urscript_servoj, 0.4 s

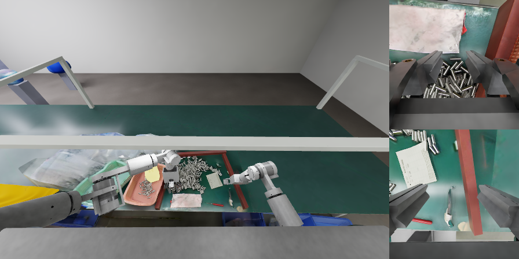R joints 102 -103 -84 -88 -9 80 13, 481 -251 103, 29 0 -96, 1 -100 0, 74. L joints 46 102 -44 -39 -40 80 123, 456 144 48, -23 -1 -97, -7 100 0, 39. Torso joints 117. Base. Camera 103 0 966, 72 0 -70, 0 -100 -1
servoj([1.7748, -1.7891, -1.4618, -1.5443, -0.1589, 1.4012, 0.2302]) # right
rq_move(0) # right
servoj([0.7976, 1.7886, -0.7602, -0.6857, -0.7008, 1.4031, 2.1484]) # left
rq_move(121) # left
set_torso([0.117])
set_base([0.000, 0.000, 0.0000])

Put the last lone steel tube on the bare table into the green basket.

servoj([0.7977, 1.7893, -0.7602, -0.6722, -0.7008, 1.3906, 2.1526]) # left
rq_move(139) # left
set_base([0.000, 0.000, -0.0004])
